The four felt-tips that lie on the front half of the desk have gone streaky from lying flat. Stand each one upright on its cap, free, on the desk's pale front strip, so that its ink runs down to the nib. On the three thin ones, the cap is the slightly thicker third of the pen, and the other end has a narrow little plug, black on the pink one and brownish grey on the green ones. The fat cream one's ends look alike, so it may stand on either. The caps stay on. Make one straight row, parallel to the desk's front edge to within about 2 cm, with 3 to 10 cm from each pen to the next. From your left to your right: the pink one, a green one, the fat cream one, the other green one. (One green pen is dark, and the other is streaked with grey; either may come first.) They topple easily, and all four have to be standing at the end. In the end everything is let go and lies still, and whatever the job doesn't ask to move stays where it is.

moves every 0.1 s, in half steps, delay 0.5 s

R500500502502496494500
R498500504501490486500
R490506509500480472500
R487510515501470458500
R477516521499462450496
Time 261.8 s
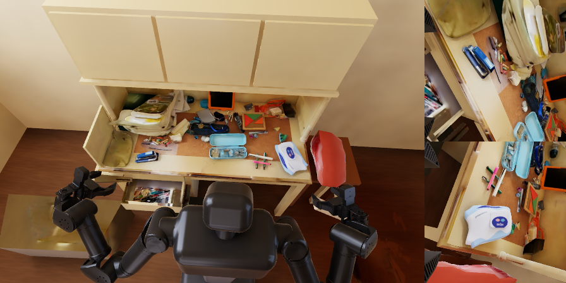C557 R622773359474558577595499532095e605776251 L379774372543559568584502445095e401779277

R472518528499456446500
R466520532499452444493
R466522534497452446494
R462520536495452448493
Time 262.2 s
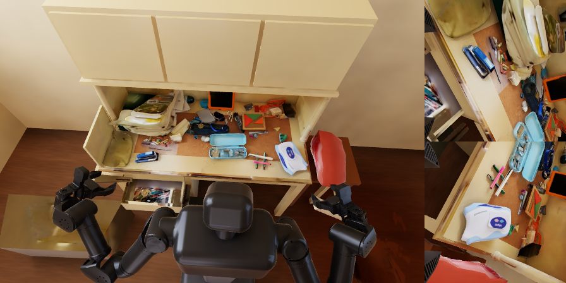C557 R621773361476561576589483542095e606773249 L379774372543559568584502445095e401779277

R464520536495450448495
R462520538495446448493
R462518538493446450495
R460518540493446452493
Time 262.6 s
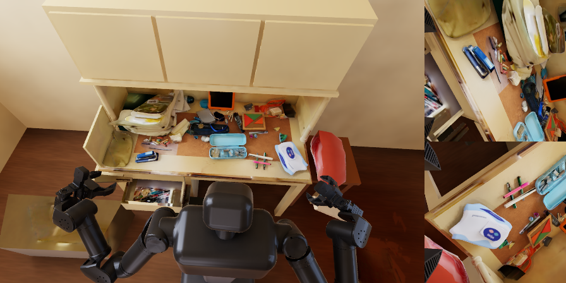C557 R616775367480570569557451566090e613764247 L379774372543559568584502445095e401779277

R460518540493444454495
R460518540491442456493
R462516540489442457495
R462514542490442459494
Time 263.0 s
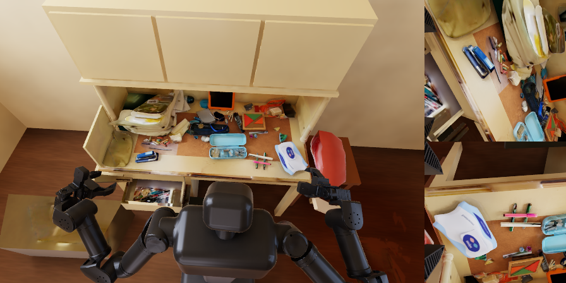C557 R608778376485578560506440580082e626752256 L379774372543559568584502445095e401779277

R463512544490440459495
R465512544488438461494
R463512544488438463500
R463510546488438465495
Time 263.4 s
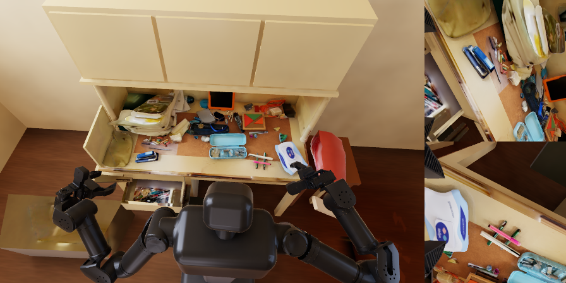C557 R599781384490585551453450573075e638740274 L379774372543559568584502445095e401779277

R461510544486438467500
R463510546484438469495
R463510546482436471500
R465510546482436473500
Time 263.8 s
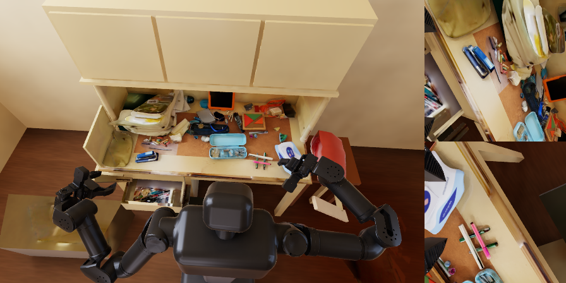C557 R591784393495591540414476545069e641727300 L379774372543559568584502445095e401779277

R465510544482436475500
R463508544483434479500
R460506542481434481500
R458506541479436483500
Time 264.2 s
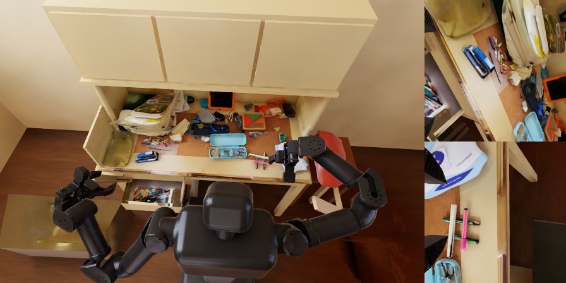C557 R582786402500596529400501499064e633715327 L379774372543559568584502445095e401779277

R454508537477434485500
R458510535475426485500e414446529
R456510535471412482500e405426522
R466508532469404480500e409428515
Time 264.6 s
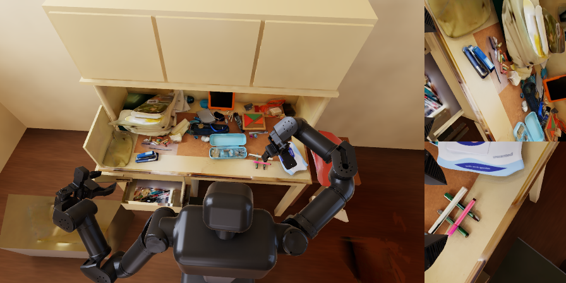C557 R575788411506598518415515450062e615708349 L379774372543559568584502445095e401779277

R479508521465400476500e419440511
R498508502467418478500e442460505
R513508491475444481500e468478502
R516506497493482490500
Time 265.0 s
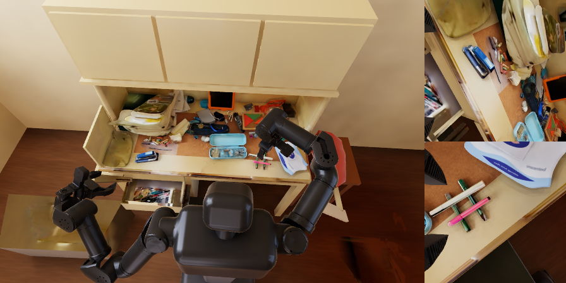C557 R568791417507599510436512424062e600707359 L379774372543559568584502445095e401779277

R506502500
hold
hold
hold
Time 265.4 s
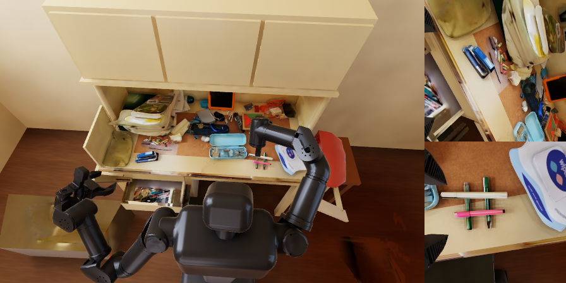C557 R562793422513599499482501402062e590699361 L379774372543559568584502445095e401779277

R504508498500500500494
R506518496500500500494
R511546489500502500470
R515570485498504500473
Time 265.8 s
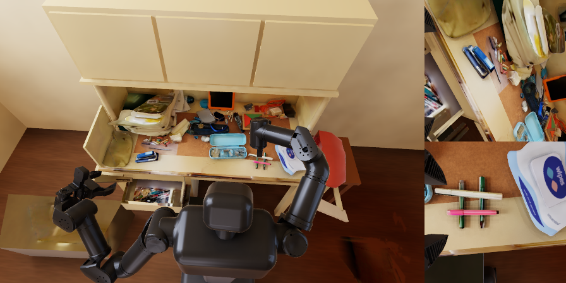C557 R564793421515599498486500401062e589699361 L379774372543559568584502445095e401779277

R513580485496502502475
R513580491498502502487
R512558493498502500494
R506538496
R502516502
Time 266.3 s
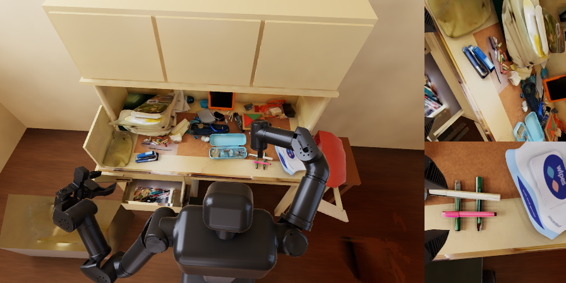C557 R565799421515599499486501401045e590701361 L379774372543559568584502445095e401779277

R500506500
hold
hold
R506512500
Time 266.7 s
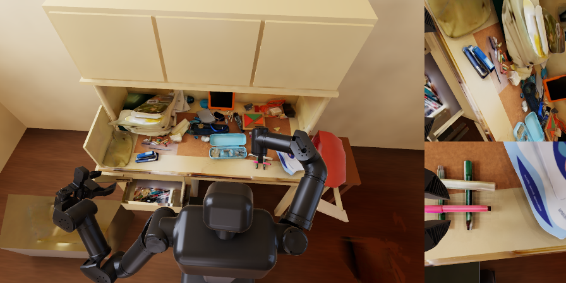C557 R568812419515599497484500401027e592709363 L379774372543559568584502445095e401779277

R512522497
R516532495
R512534497
R508526498500500500494
R504518498500500500494
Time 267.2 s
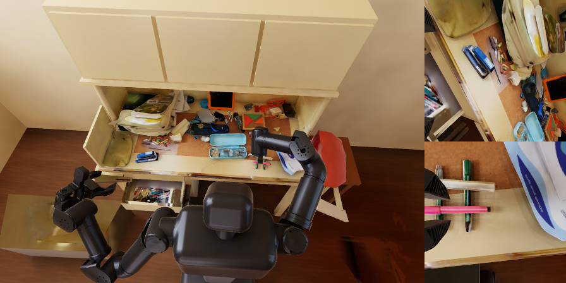C557 R568814419515599498485500401026e591710364 L379774372543559568584502445095e401779277

R502510500500502500481
R502504500500502500483
R500500500500500500489
hold
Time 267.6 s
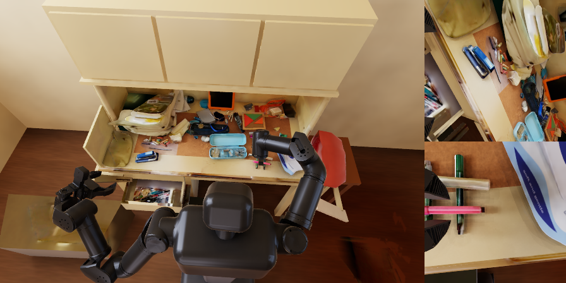C557 R570820419515599498485500401026e592713364 L379774372543559568584502445095e401779277

hold
hold
hold
hold
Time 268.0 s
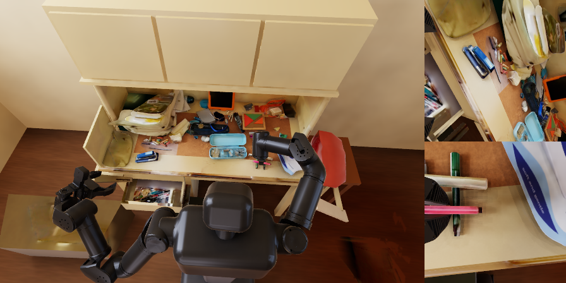C557 R570821419515599498484500401011e592714364 L379774372543559568584502445095e401779277

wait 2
R498486498
R498472498
R490460497510514503490
R484456495518530507490
R472462494525544511490
R466468496529552514490
R457478491529556520490
R456480495530560524490e543522481
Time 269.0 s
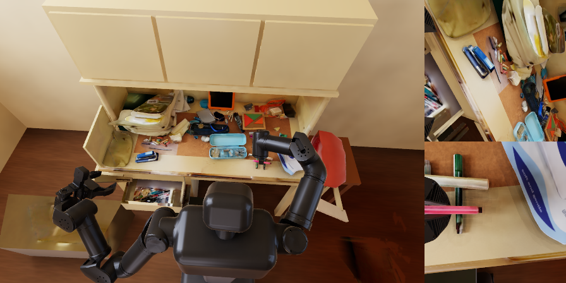C557 R570818418515599499482501402011e593713364 L379774372543559568584502445095e401779277

R454482495532568530490e554512469
R458480499536578532490e570518458
R457484493532580536490e577532449
R455492485526576538490e571546448
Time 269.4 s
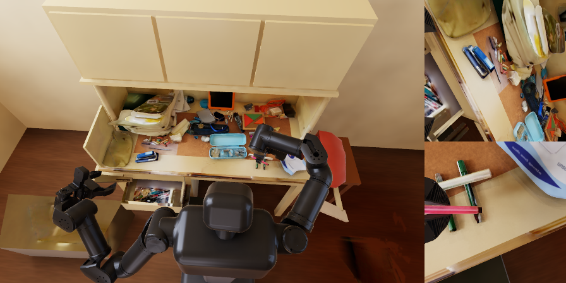C557 R565811417510599514451517415011e600715361 L379774372543559568584502445095e401779277

R453498483522560539490
R447498485523554543490
R447500485519552545490
R445502485517550547490
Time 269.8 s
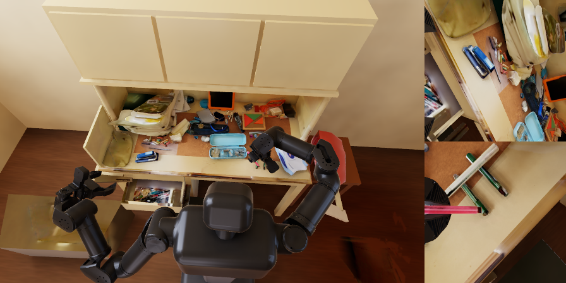C557 R555807418500594534417519448011e610721356 L379774372543559568584502445095e401779277

R445502487517548551490
R447504487517546553490
R445504487513544555490
R441506485511542557490
